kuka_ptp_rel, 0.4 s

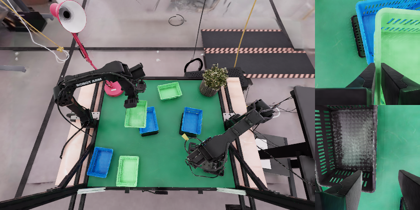R joints 36 101 81 -77 -10 -42, -189 -238 128, -7 -20 -98, 20 96 -21, 35. L joints 24 96 90 -75 16 21, 83 136 208, -20 -26 -94, -98 1 21, 5. Camera -252 8 922, 40 2 -92, 1 -100 -1

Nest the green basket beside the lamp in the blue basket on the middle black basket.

R: PTP_REL {A1 0.43, A2 2.82, A3 0.59, A4 0.24, A5 -1.08, A6 0.37}
R: GRIP(35.2)
L: PTP_REL {A1 -2.50, A2 1.25, A3 -7.08, A4 14.05, A5 -0.45, A6 -13.62}
L: GRIP(0.0)
